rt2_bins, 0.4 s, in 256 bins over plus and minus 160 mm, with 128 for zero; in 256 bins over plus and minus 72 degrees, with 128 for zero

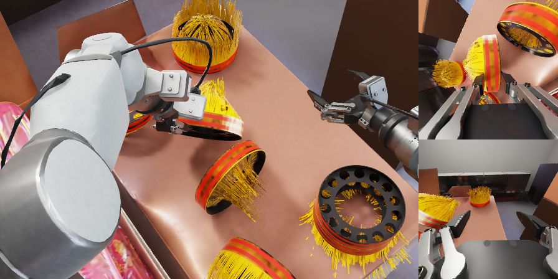R 540 -205 910, 95 16 -26, 16 -99 0, 100. L 562 86 908, 20 -42 -88, -78 47 -41, 32. Camera 34 260 1710, 49 -20 -85, -38 -93 0

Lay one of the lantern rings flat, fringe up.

0 128 128 128 128 128 128 0 157 103 113 115 102 123 218
